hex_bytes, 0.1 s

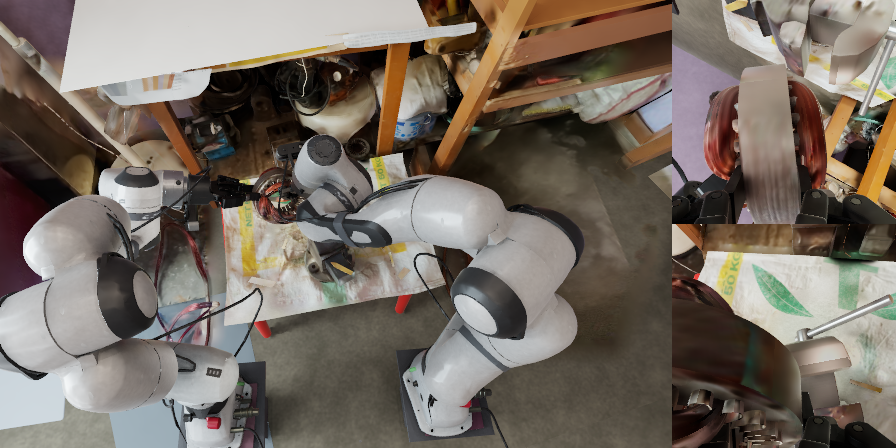R -110 934 634, -23 92 32, 93 11 34, 40. L -229 892 612, 91 37 18, -33 39 86, 39. Camera 1212, -1 87 50, 100 1 0

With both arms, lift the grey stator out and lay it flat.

7AB7558407F26F8818F698A182477F87480C70BFFA
